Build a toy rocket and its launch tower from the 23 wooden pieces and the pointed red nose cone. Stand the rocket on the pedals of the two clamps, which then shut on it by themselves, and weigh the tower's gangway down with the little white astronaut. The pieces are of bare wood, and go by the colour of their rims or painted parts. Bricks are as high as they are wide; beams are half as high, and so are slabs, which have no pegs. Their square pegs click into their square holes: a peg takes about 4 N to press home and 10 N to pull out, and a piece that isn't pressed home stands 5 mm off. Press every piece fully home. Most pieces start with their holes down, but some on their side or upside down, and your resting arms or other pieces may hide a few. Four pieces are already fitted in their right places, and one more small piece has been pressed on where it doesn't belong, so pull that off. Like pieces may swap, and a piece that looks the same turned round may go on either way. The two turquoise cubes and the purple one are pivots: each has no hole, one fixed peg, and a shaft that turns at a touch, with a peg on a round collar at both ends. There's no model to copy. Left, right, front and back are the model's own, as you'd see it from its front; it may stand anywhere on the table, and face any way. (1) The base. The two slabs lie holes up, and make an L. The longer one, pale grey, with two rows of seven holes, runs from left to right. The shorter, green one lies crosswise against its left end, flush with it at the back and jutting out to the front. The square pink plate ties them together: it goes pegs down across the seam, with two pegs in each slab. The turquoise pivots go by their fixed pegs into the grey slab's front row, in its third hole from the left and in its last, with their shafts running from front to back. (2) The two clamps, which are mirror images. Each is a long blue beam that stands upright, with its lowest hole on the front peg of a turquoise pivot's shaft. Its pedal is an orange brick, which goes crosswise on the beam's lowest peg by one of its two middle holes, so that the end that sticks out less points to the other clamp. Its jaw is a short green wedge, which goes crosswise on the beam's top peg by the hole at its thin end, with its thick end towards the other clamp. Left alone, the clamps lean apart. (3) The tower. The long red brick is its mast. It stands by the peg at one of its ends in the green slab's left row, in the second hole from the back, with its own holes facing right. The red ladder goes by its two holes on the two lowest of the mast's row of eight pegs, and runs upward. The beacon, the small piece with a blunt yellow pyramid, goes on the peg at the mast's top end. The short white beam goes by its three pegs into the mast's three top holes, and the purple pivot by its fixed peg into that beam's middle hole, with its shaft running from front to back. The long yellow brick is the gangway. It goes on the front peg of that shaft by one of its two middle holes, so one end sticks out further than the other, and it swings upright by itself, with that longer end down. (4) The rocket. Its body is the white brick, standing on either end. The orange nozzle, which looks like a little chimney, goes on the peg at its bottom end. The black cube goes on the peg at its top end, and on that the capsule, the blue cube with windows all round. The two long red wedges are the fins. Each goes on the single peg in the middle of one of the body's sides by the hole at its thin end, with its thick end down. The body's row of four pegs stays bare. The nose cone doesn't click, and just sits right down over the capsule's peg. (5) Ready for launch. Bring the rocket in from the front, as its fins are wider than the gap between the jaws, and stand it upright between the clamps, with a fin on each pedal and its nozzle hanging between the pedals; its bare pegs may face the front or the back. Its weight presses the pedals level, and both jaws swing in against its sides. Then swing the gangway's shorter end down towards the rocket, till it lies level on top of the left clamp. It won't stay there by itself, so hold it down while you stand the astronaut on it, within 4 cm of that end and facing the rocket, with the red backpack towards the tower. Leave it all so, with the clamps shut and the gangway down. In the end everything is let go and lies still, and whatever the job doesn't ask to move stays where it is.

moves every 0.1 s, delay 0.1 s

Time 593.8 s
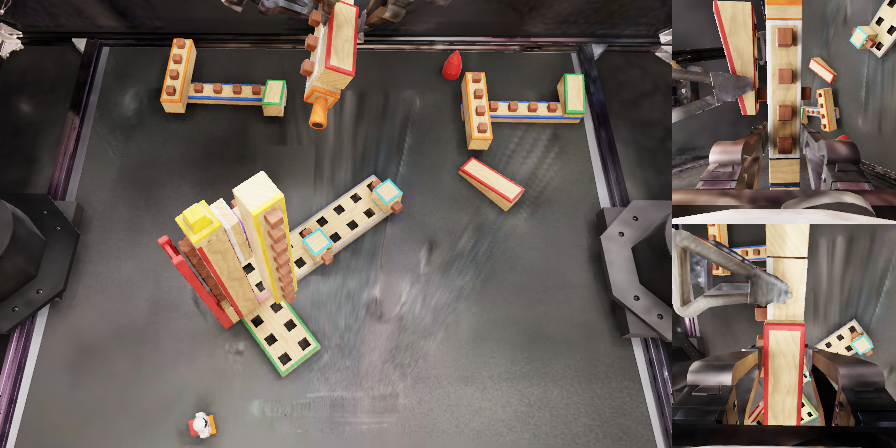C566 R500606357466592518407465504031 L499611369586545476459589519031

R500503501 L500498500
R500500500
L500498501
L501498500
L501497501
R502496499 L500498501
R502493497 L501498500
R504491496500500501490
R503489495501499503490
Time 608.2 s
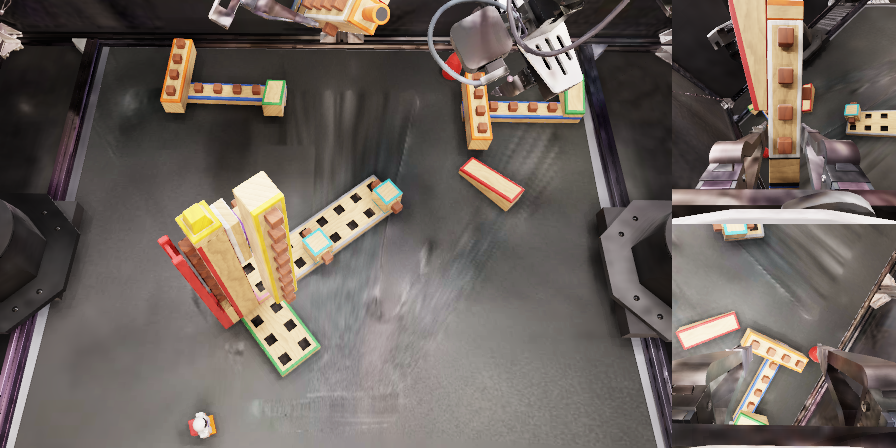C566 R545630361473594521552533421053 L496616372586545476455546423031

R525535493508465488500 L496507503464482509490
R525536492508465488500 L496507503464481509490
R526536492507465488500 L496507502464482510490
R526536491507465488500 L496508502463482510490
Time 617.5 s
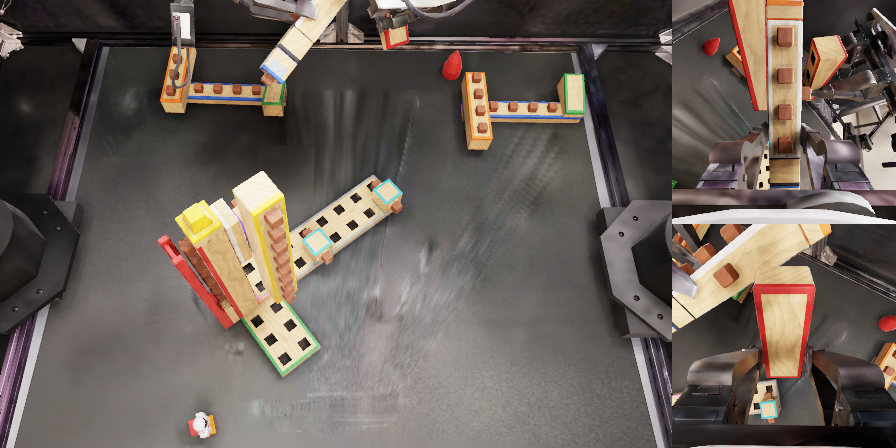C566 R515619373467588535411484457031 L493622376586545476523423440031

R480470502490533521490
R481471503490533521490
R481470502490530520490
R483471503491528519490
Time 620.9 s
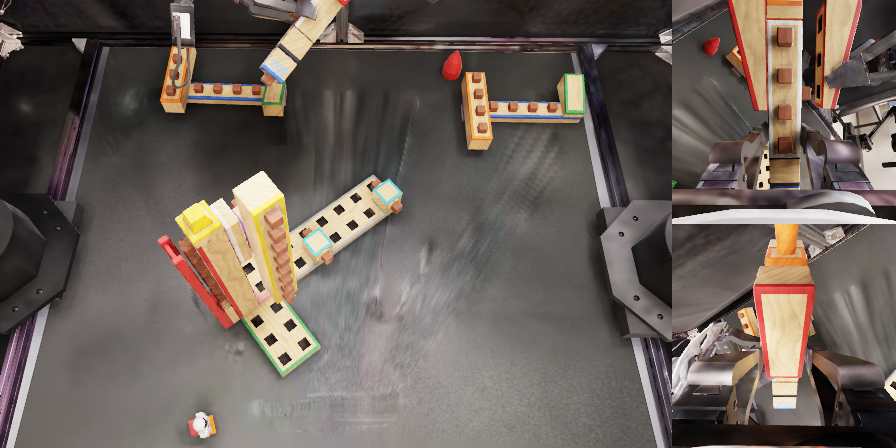C566 R502610380459582541425444536031 L493622376586545476523423440031

R500507500
R500507501
R501507501
R500508501
R500508501
R501508501
R500509502
R500509501
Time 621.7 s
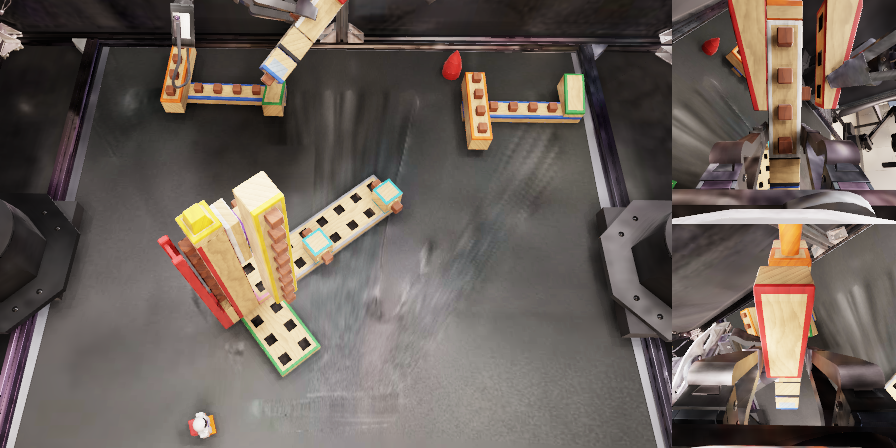C566 R502610380458581541426443536031 L493622376586545476523423440031

R500509501
R500510501
R500511501
R500510501
R500510501
R499506501
R499506501
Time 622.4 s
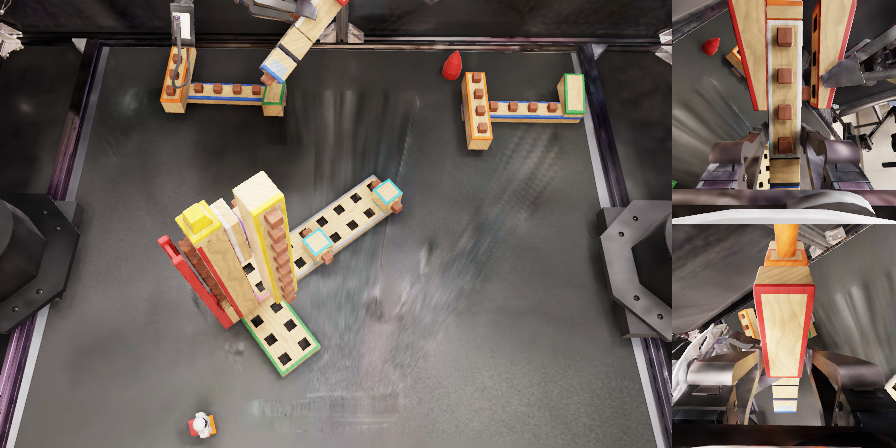C566 R502611380459581541426444537031 L493622376586545476523423440031

R499505500
R499505501
R499504501
R499504501
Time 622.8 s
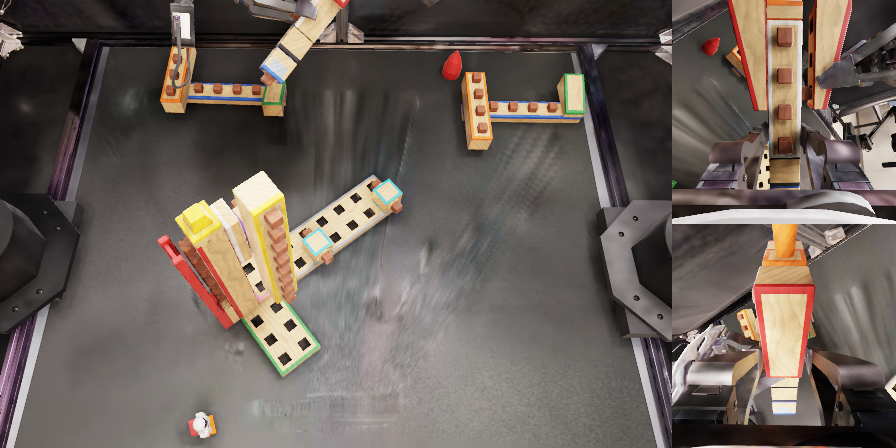C566 R502612381459582541425444537031 L493622376586545476523423440031

R500502501
hold
R500501501
R500502502
R499503502
R499503502
R500503501
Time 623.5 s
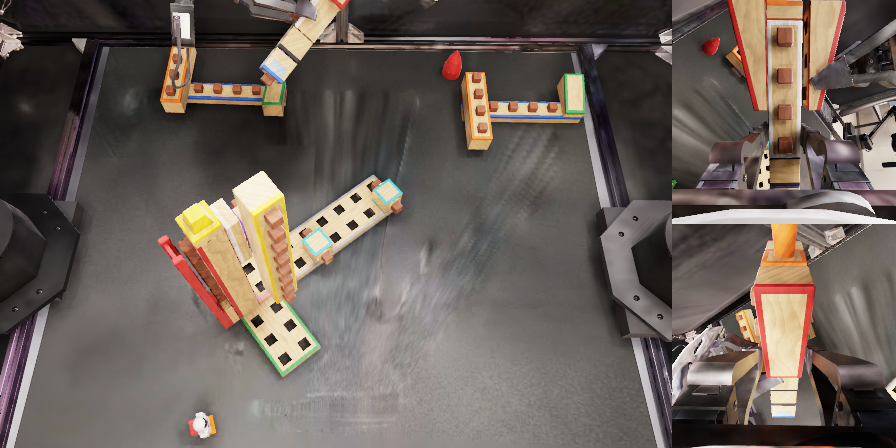C566 R501613381459582541425444537031 L493622376586545476523423440031

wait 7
R500503502499501499490 L502499498
R501504503 L503496496500501499490
R502506503 L503496496
R502506505499502499490 L504495494500502499490
R503509506499502498490 L505492492501503498490
R503508507499502498490 L506492491501503498490
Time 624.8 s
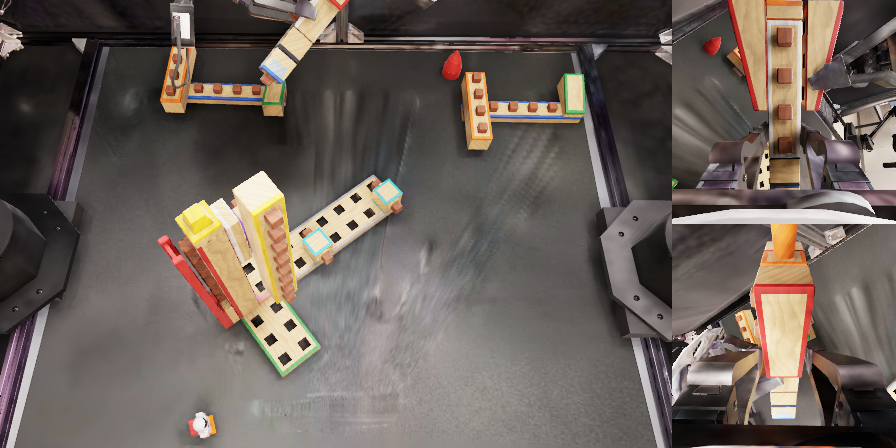C566 R501614382459582540425445537031 L492623376586545476523423440031

R504509507499502498490 L507490489501504497490
R505509508499502498490 L507489489502504497490
R505511508499502497490 L508487488502504497490
R506513510499503497490 L509486486502505496490
R506514511499503497490 L510484484502506496490
R507515511498503496490 L511483484502506496490
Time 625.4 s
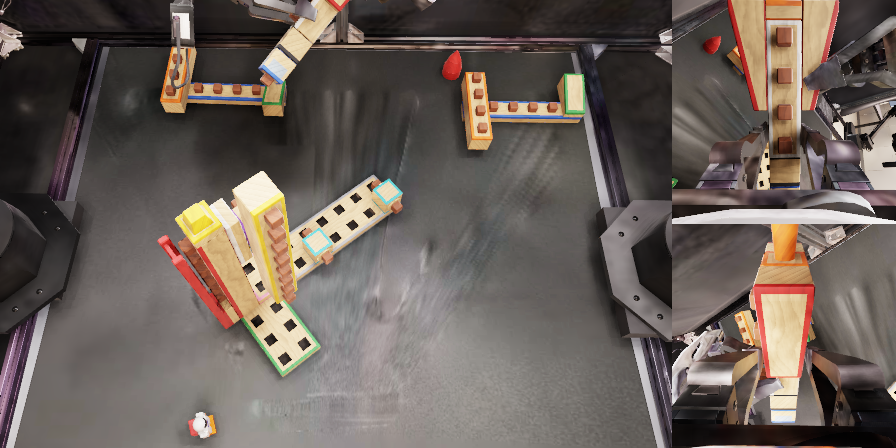C566 R501614382459582540425445537031 L492623376586545475523423440031

R508515512498503496490 L512482481503506495490
R509516513499503496490 L514479479503507494490
R509517514499504495490 L514480479503507494490
R510516515499504495490 L516478477503507494490
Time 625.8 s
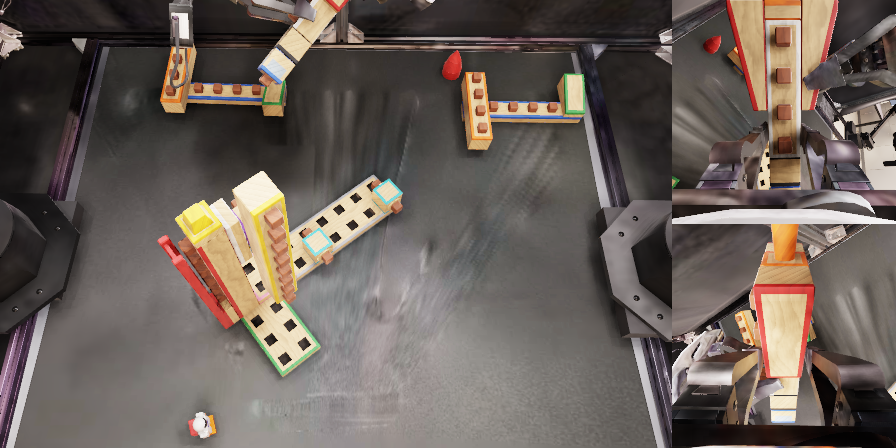C566 R500615382459582540426445537031 L492623376586545475523424440031

R500500500500500500490 L500500500500500500490
R500500500
R501504501 L501498498
R501503501 L501498498
R501503500 L501498497
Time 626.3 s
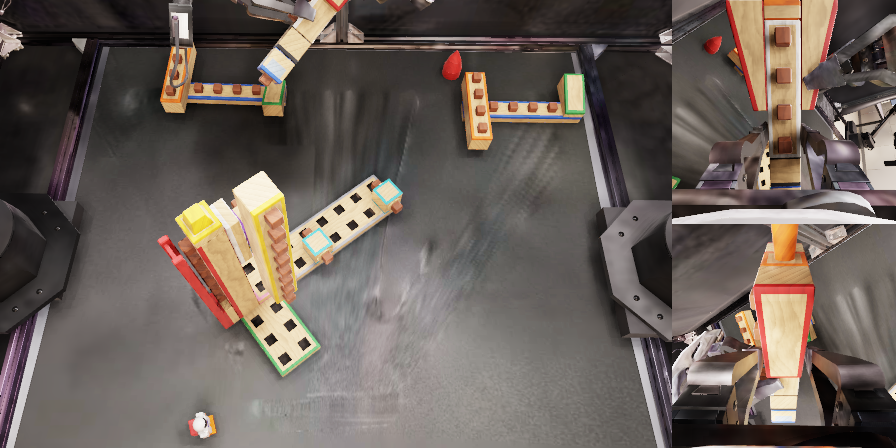C566 R500615382459582540426444537031 L492623376586546475523424440031

L501499498
R501502500 L501499499
R500501499 L500499499
hold
hold
hold
hold
hold
L501499499
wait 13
R500499499 L499501502500499501490
R500497497500499500490 L499503504
R499495496 L498505505499498501490
R499493495 L496506507499497502490
R498493494500499501490 L495508509499497502490
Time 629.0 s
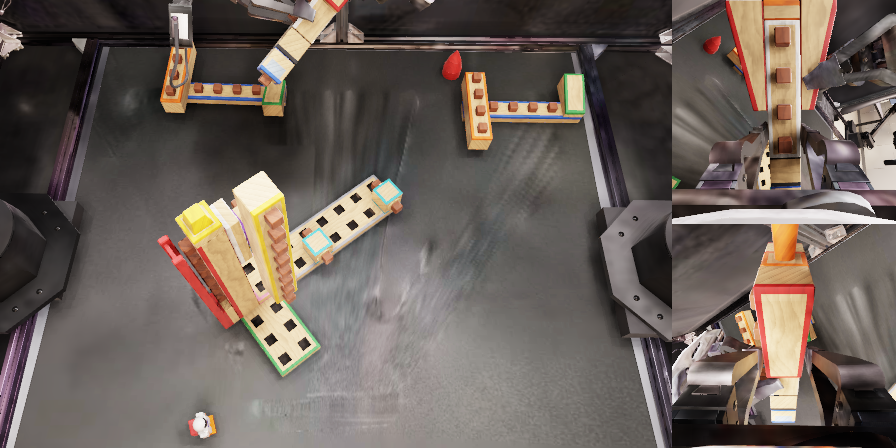C566 R500615382459582540426445538031 L492623376586545475523424439031

R497491493 L495509510499497503490
R496490492501498502490 L493511512498496503490
R496487491501498502490 L492513514498496503490
R496488490501498502490 L491514515498495504490
R496486491501498503490 L491513514499495504490
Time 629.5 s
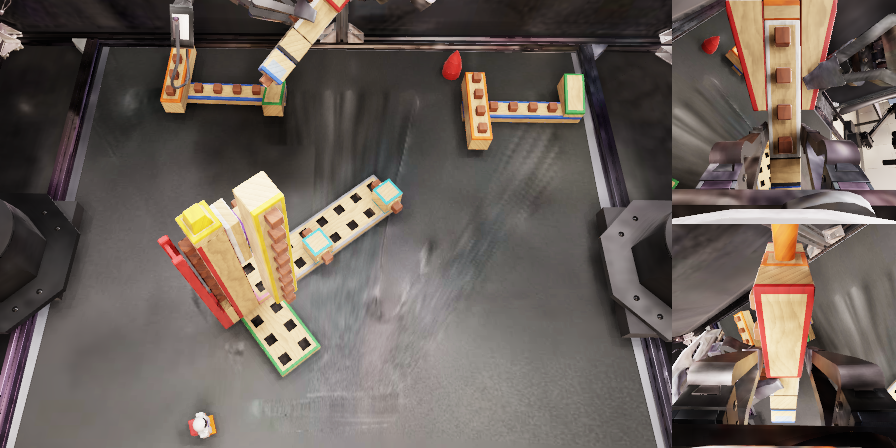C566 R501615382460582540426445538031 L492623376586545475522423440031

R495486491501498503490 L491513514499495504490
R496487491501498503490 L491513514499496504490
R496487491501498503490 L491512515499495504490
R496487491501498503490 L491512514499495504490
R496487491501498503490 L491512514499495504490
R500500500500500500490 L500500500500500500490
hold
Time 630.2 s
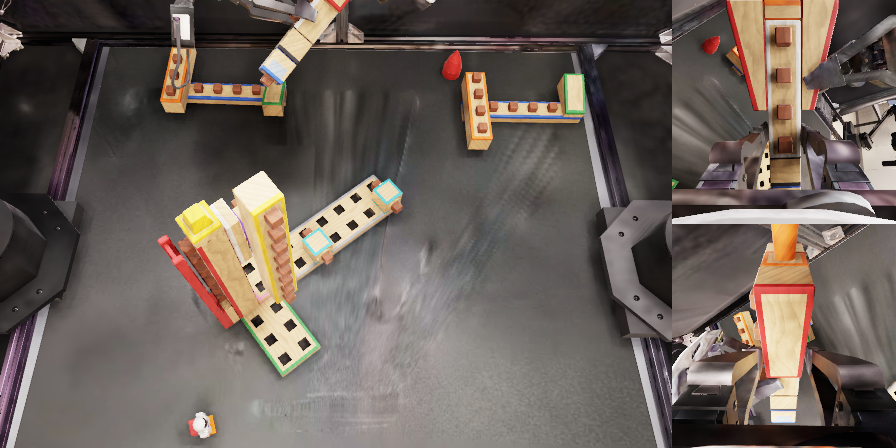C566 R501615382460582540425445538031 L492623376586544475522423440031

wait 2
R499499499500500500524
R499498499500500500524 L499502500
R499499499500500500520
L501501497
R499498502 L502500495
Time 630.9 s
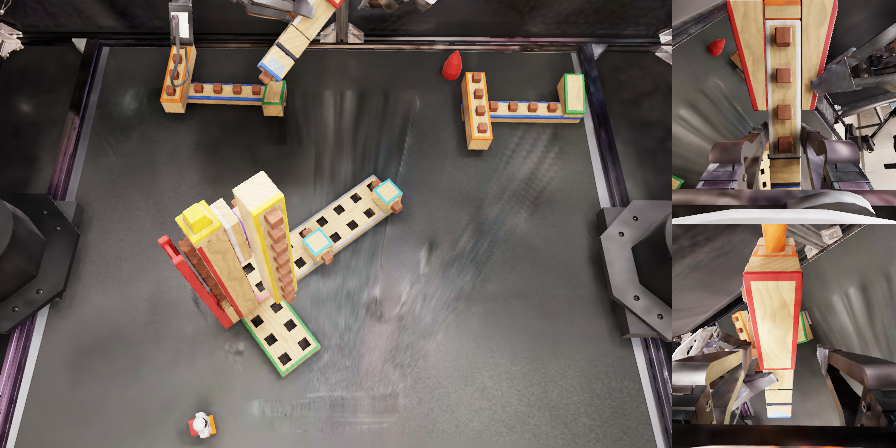C566 R501615382460583540425446538054 L492623378586545476524423440031

R499498501 L502501496
R499498501 L502501496
R499498501 L501501497
L501501497
R503490495 L501501497
R509482491 L501500498
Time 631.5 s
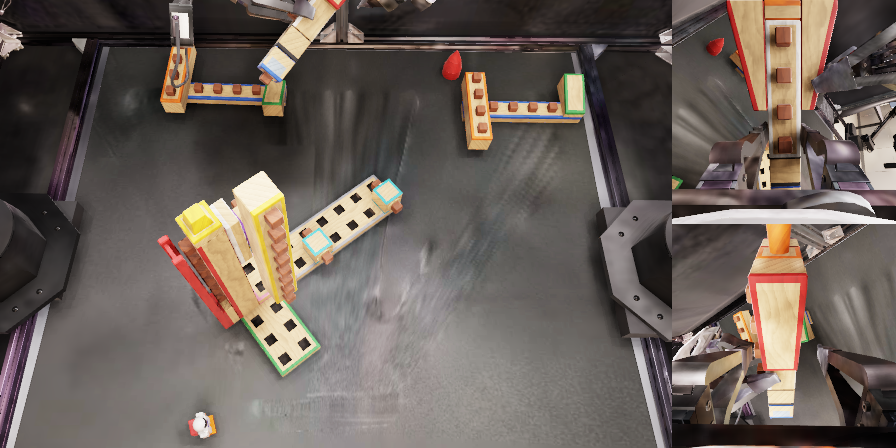C566 R501615382460583540425446538054 L492623377586545476523423440031

R517473477502493498500
R523466466503487496500
R530473451505477491500
R534484440507470487500
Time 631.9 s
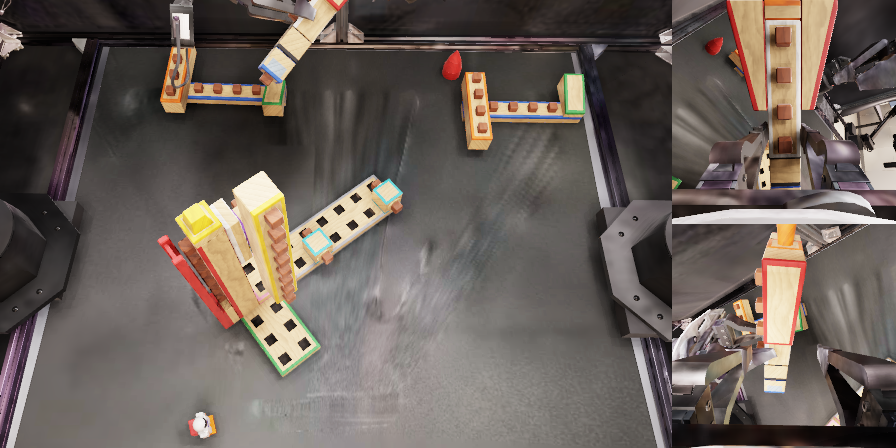C566 R506606374459583538420447528054 L492623377586545476523423440031

R538492437508466485500 L501503497504504501490
R541496437507464485500 L502507493509509501490
R545499442507464486500 L504512488517517501490
R546503445507464486500 L506512486522522501490
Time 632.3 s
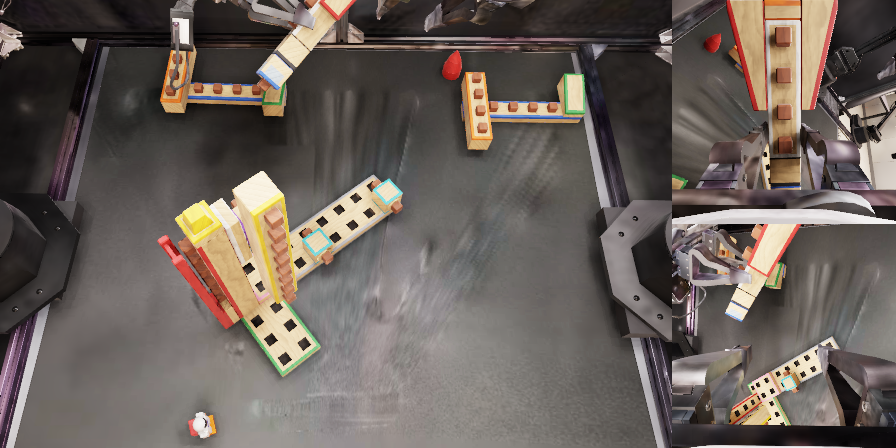C566 R518601353458586529409461485054 L492626375584548473519428433031

R547507447507464487500 L506515485526527500490
R549509449507463487500 L505517484528530500490
R551513454507463488500 L504518485528532499490
R552515456507463488500 L503519486528533499490
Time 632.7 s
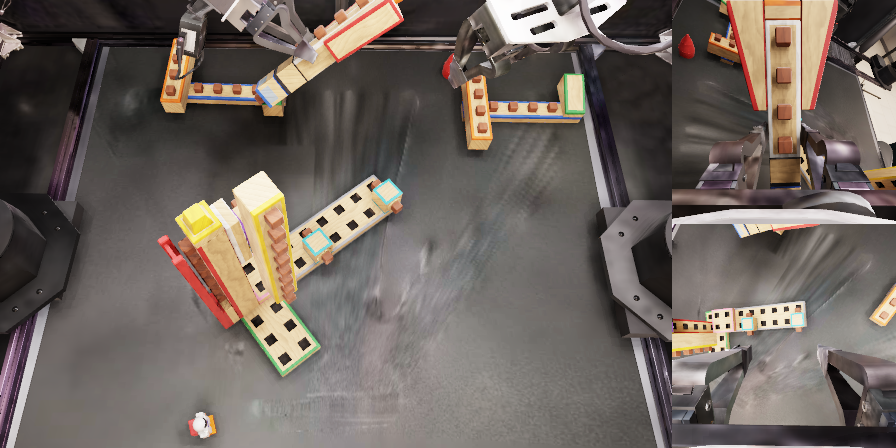C566 R534600334459589518423477440054 L493633369573558463493453412031

R552518460507463489500 L502519487528534498490
R551520462507463489500 L501518489527534498490
R549521468506465490500 L500517490525535498490
R545523472505467491500 L499518492525536498490
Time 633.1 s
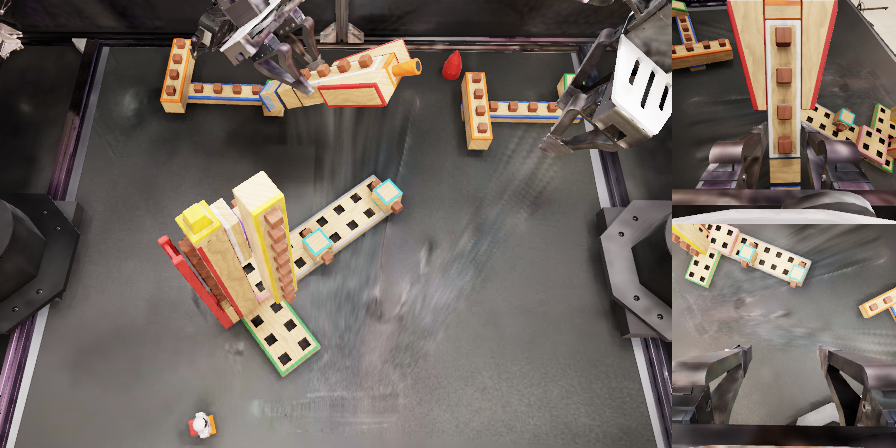C566 R551603321462592509458491410054 L493641363557570456453483413031

R539522478504473492500 L498518494524536498490
R533521481504477493500 L498517495523537497490
R525520486503482493500 L497516498522538497490
R520517489502485494500 L496516500521538498490
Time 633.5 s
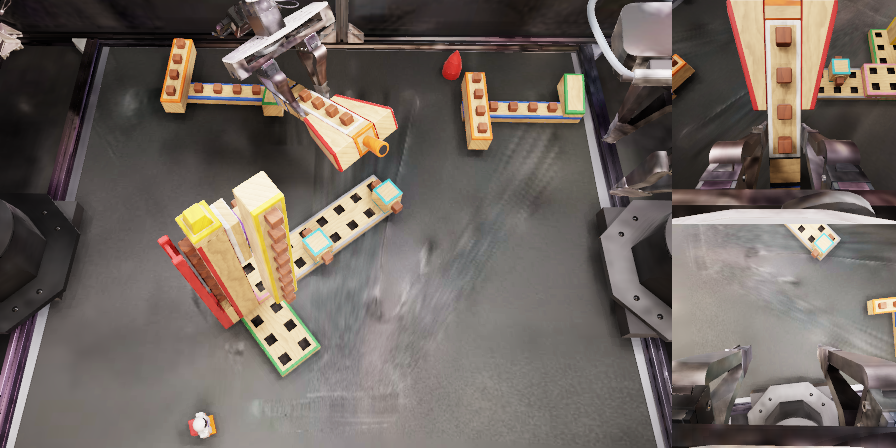C566 R564607313464593502490499400054 L492649360539581455419507442031

R512514494501492495500 L497515501519539498490
R506512496500497495500 L497513502519540498490
R502511498499499495500 L497513505518540499490
R501510499499500496500 L497512506517541499490
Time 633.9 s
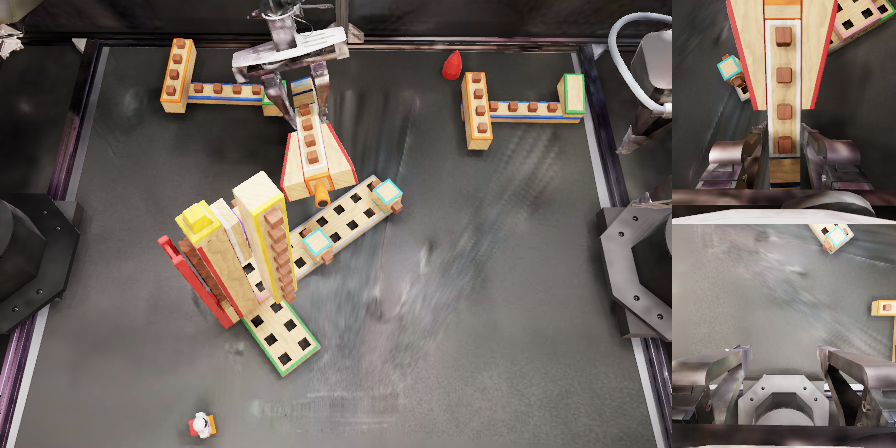C566 R568608311466594501500501400054 L490655359519589459402517490031

R501510499499500496500 L497510507515541500490
R501510500500500496500 L497509509514541501490
R500508501500501497500 L498507511514541501490
R500506500 L499506512513542502490
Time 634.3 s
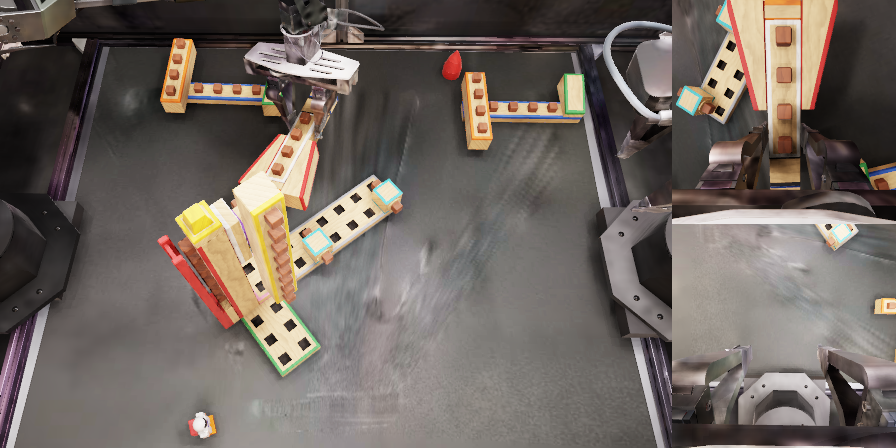C566 R568610311467595500501500400054 L488661359501595469410514542031

R500503500 L500505512512540503490
L501504513511538503490
L502509513509532503490
L503515512507527503490
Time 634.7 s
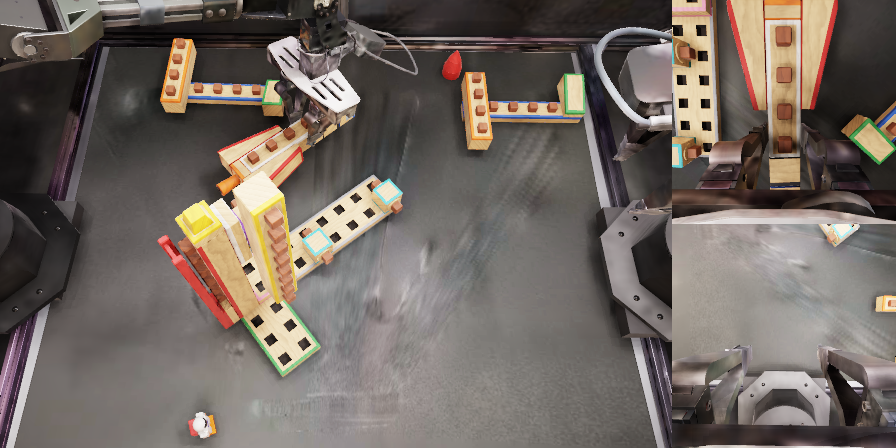C566 R568611311469595500501500400054 L486665361485597483441505581031

L502518511506519503490
L503518509505512501490
L505509508504506499490
L503502506503503499490
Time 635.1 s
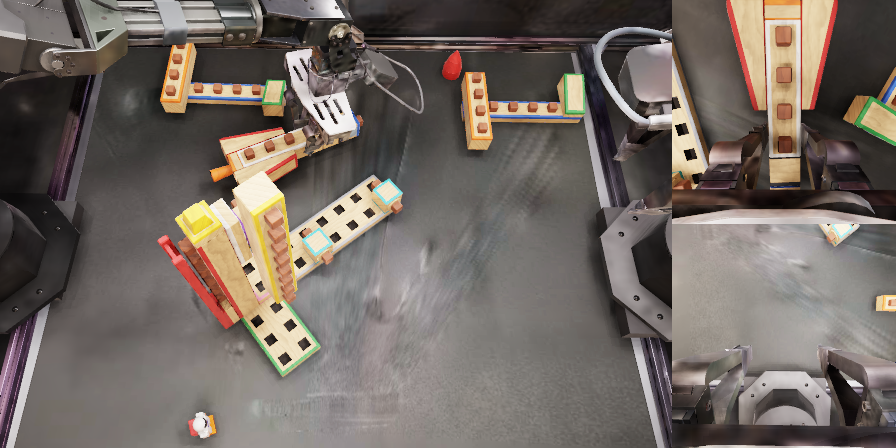C566 R568611311469595500500500400054 L486672363478597491459500591031

L501498505502502499490
L502496504502502499490
L502496504
L501496504
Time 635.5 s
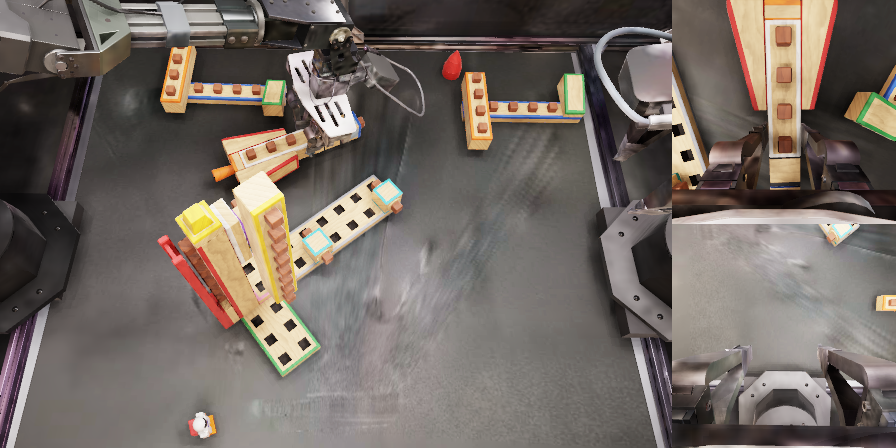C566 R568611311469595500500500400054 L487673364479597492460499592031

L502496503
L502496503
L502497501
L502497501
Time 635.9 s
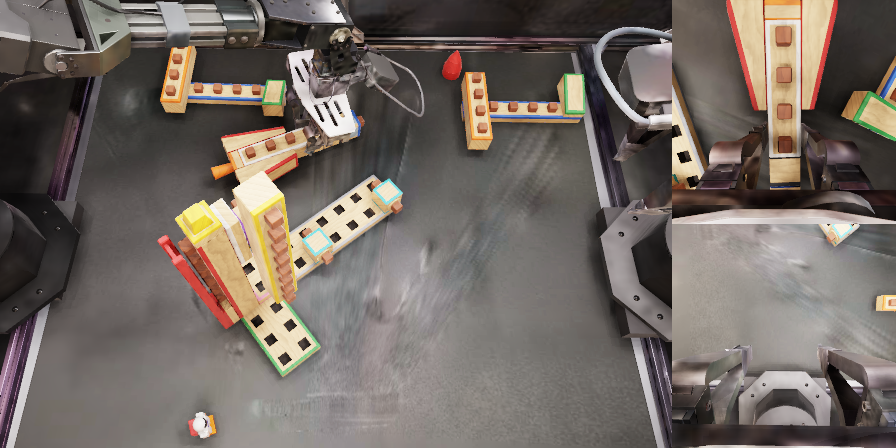C566 R568611311469595500500500400054 L487673364478597493461498592031

L502497501
L501497501
L501498501
L501498501
L502497501
L501498501
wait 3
L500500501
L501503501
L502503502501500499490
L502505501
L501507501
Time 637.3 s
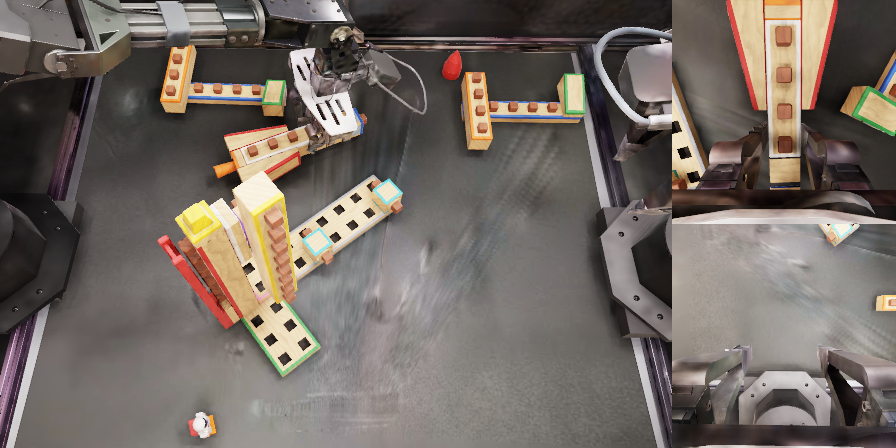C566 R568611311469595500500500400054 L488673365480598494462498592031

L499509500
L498511499
L496514498
L495515498
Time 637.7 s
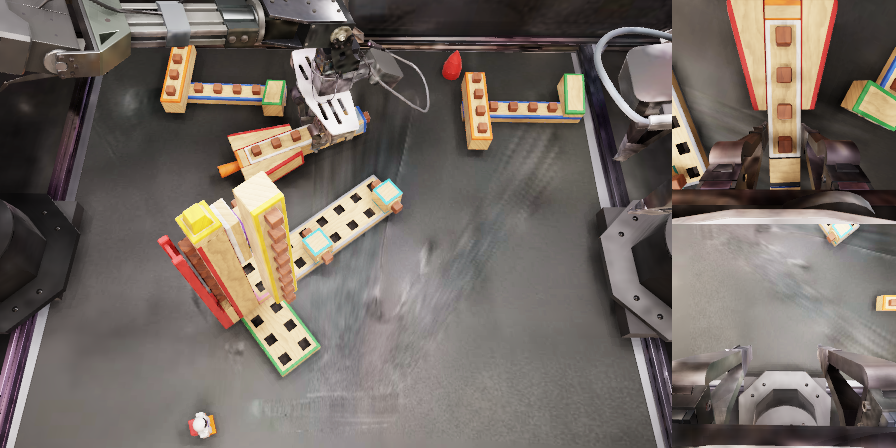C566 R568611311469595500500500400054 L489673365482598495462497592031

L493518497499500503490
L493517498499500503490
L493515497499500503490
L492514496498500504490
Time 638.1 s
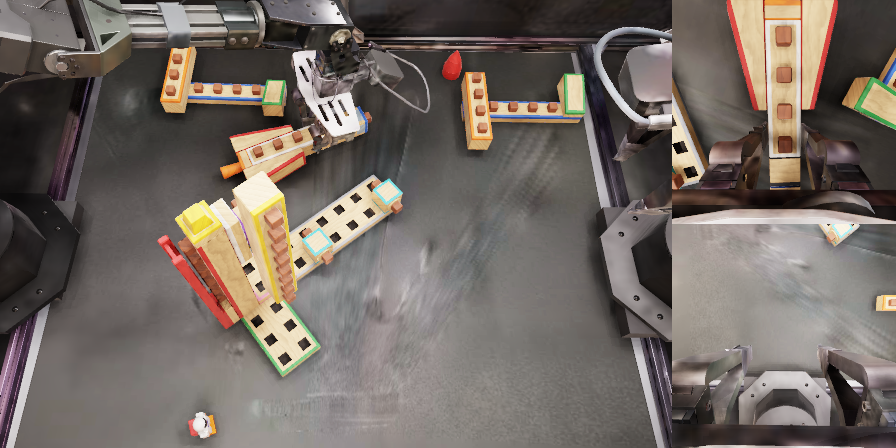C566 R568611311469595500500500400054 L489674366483598496462497592031

L492514497498499504490
L492514496498500504490
L494512497499500503490
L495509497
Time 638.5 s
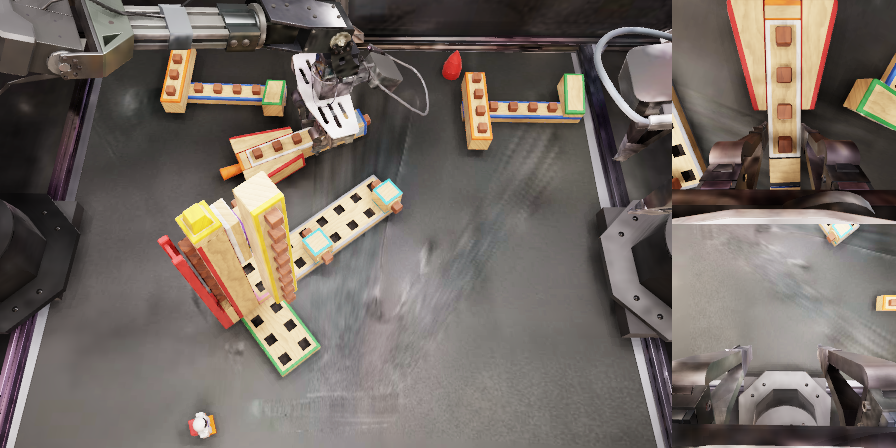C566 R568611311469595500500500400054 L489675366482598496462497592031

L495508498
L500500500500500500490
L500500500
L501499499
L500498500
L500497500
L501497499
L501497500
L501497500
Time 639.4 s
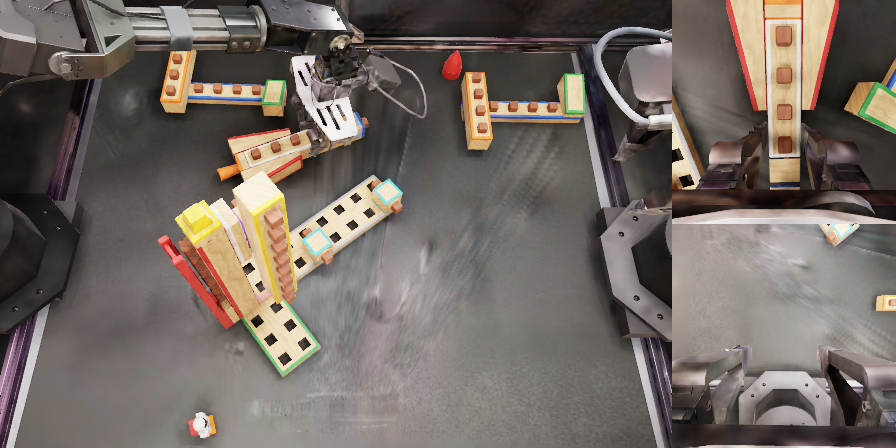C566 R568611311469595500500500400054 L488676365481598495462497592031

L503497500
L503497501
L503497500500500499523
L502497500500500499523
L503498501500500499519
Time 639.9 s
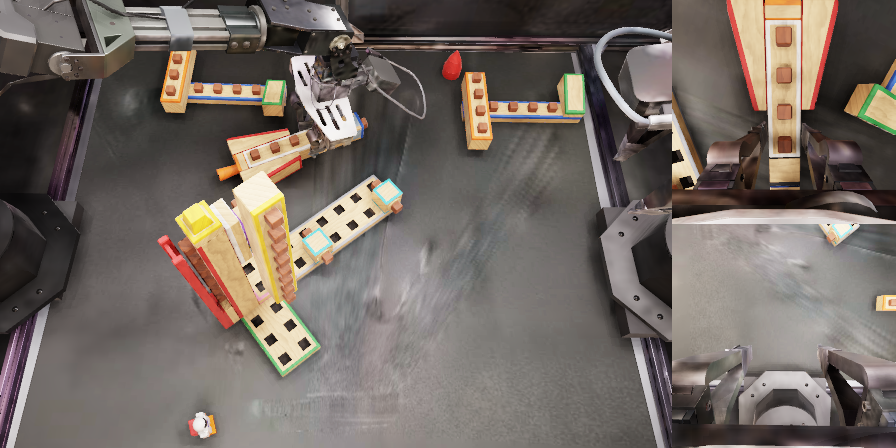C566 R568611311469595500500500400054 L488676365481598495462497592042

L503498501
L501499501
hold
hold
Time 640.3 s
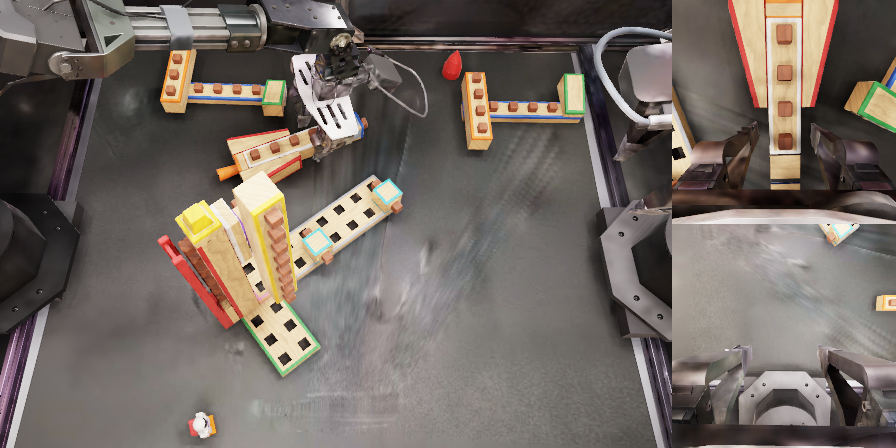C566 R568611311469595500500500400054 L488676365481598495462498592053

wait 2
L502488501
L503477502500499500500
L497462513502493499500
L490452522503488497500
L473451536504478495500
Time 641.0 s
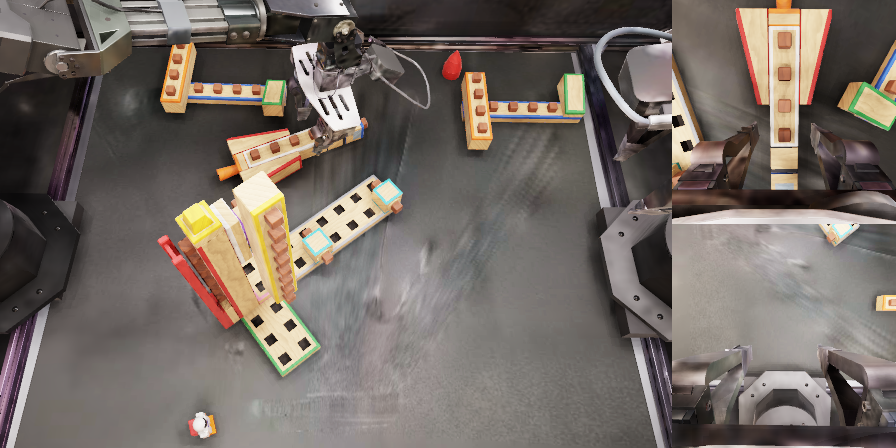C566 R568611311469595500500500400054 L488669366480598494459497591053

L457457547505470494500
L441470550505465495500
L435480547505463495500
L431489538505462495500
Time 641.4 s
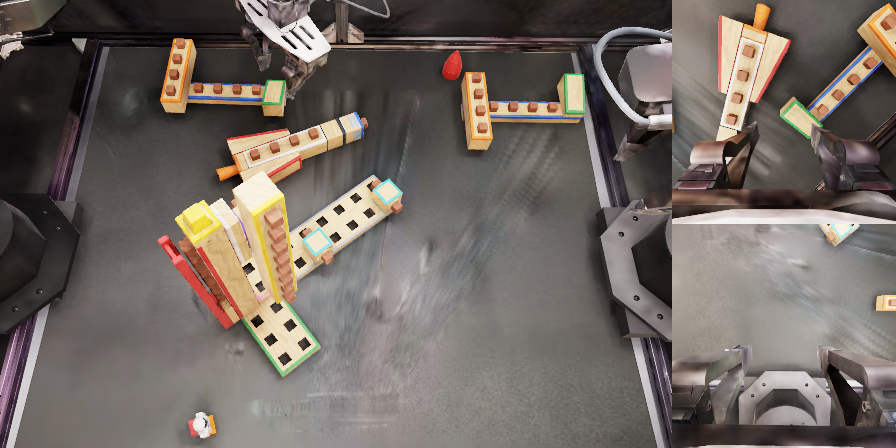C566 R568611311469595500500500400054 L474655381489599494430496571053

L429493533505462495500
L429498525505463496500
L430501520505465496500
L442509512504471497500
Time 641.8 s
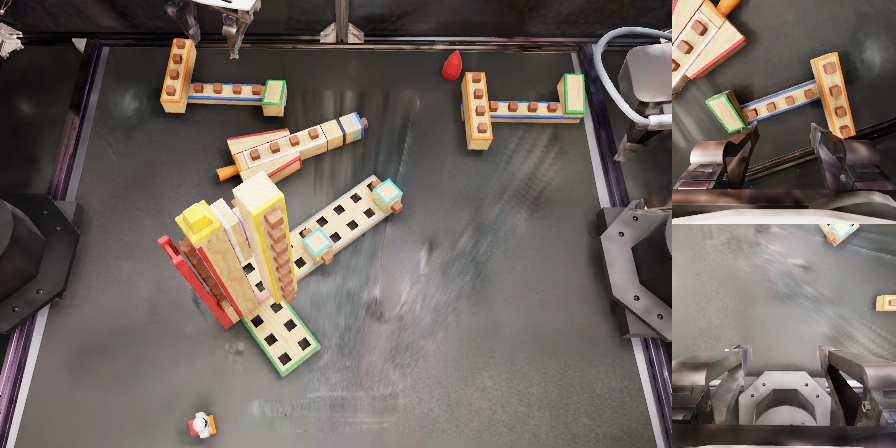C566 R568611311469595500500500400054 L451653393497600497405498533053

L452516507503476498500
L469522502501485499500
L480524500500491499500
L489518498500496500500
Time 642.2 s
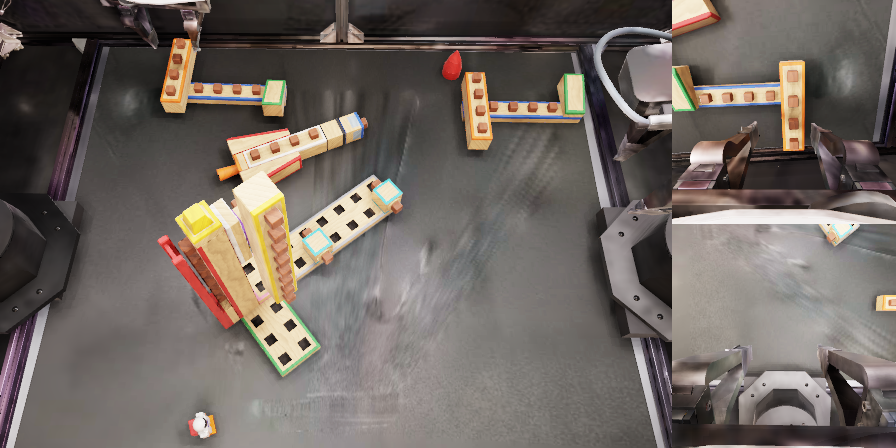C566 R568611311469595500500500400054 L437657396500600501400500508053

L493510499
L494506499
L495504498
L494504499
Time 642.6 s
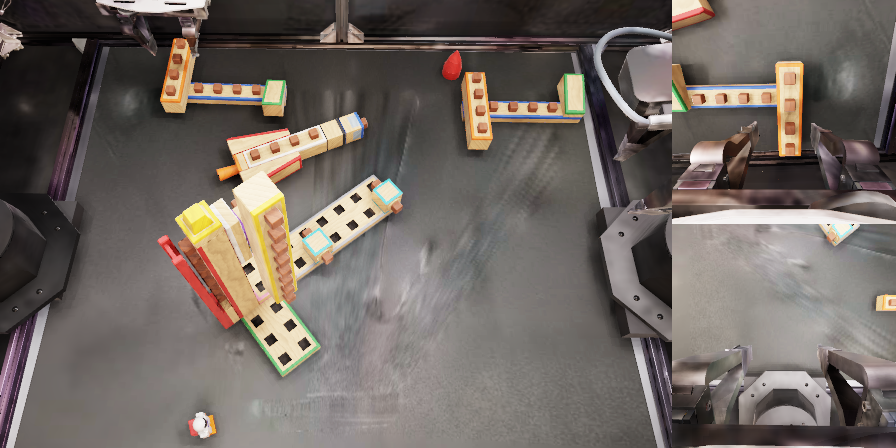C566 R568611311469595500500500400054 L436660396501600501400501506053

L494505499
L496503499
L497502500
L498502500
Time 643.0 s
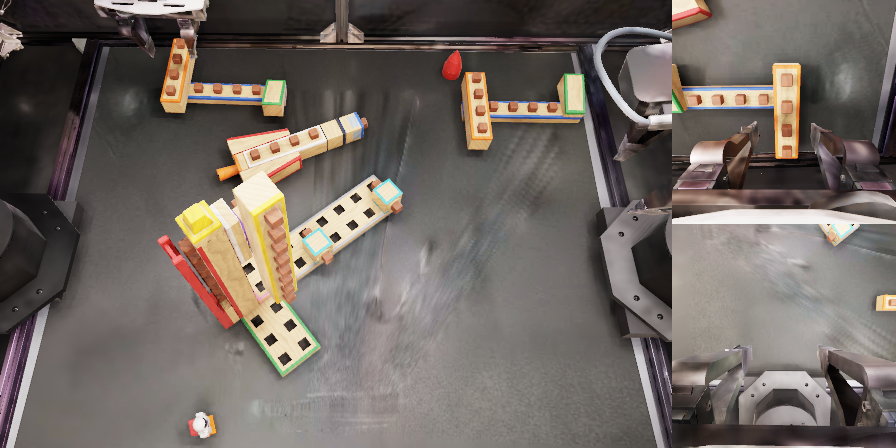C566 R568611311469595500500500400054 L435660395500600501400500505053

hold
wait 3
L500510500
L499519500
L499518500
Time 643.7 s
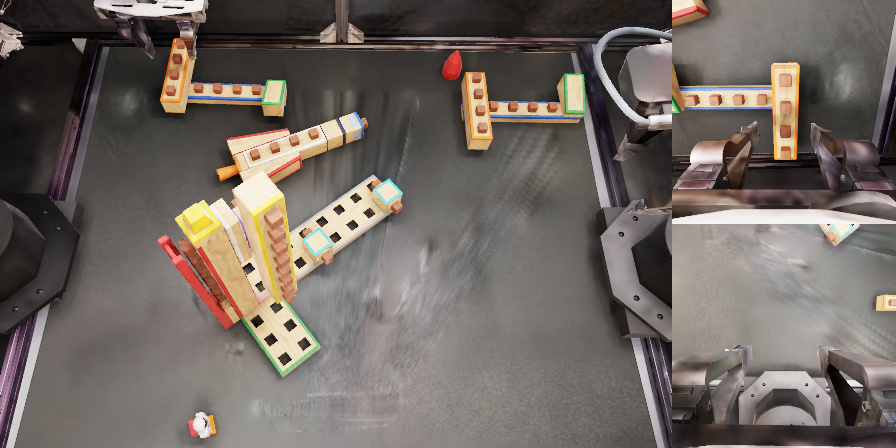C566 R568611311469595500500500400054 L435663396501600501400501505053

L500518499
L499518499
L500519499
L501516499
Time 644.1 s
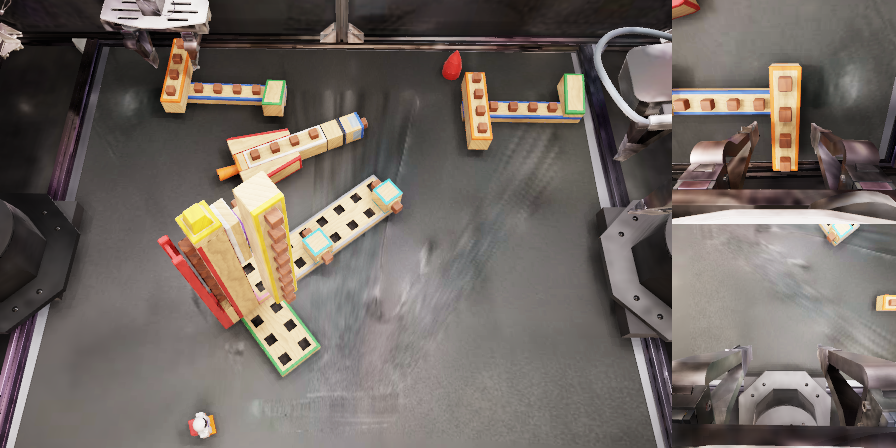C566 R568611311469595500500500400054 L435668396501600501400501505053

L500513499
L499512499
L500511499
L500511499
